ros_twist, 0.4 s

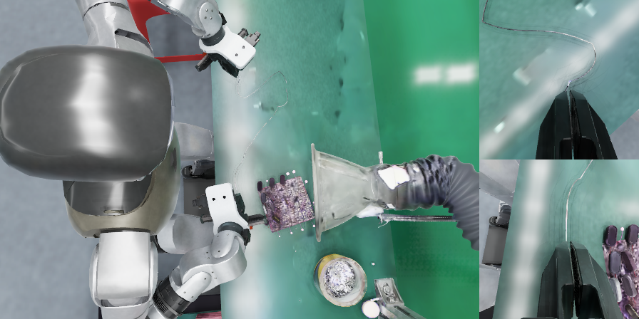R 144 -46 24, 15 62 -77, 95 12 28, 1. L 154 224 29, 35 -33 -88, -68 -73 0, 0. Camera 147 -83 741, 1 16 -99, 100 -5 0

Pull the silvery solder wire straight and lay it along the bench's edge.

right_twist: {linear: {x: -0.013, y: -0.045, z: 0.000}, angular: {x: -0.02, y: 0.08, z: -0.04}}
right_gripper: {position: 0.000}
left_twist: {linear: {x: -0.012, y: 0.033, z: 0.000}, angular: {x: 0.03, y: 0.02, z: -0.33}}
left_gripper: {position: 0.000}
